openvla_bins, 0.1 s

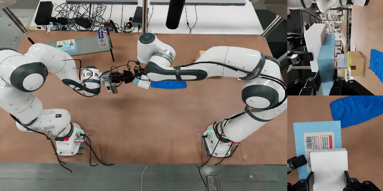R 10 -104 982, -2 40 92, 94 32 -12, 59. L -45 -127 1035, 100 -6 5, -2 41 91, 26. Camera 1159, 2 -40 -91

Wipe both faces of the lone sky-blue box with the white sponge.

131 120 132 128 128 128 57 128 127 128 128 128 128 0
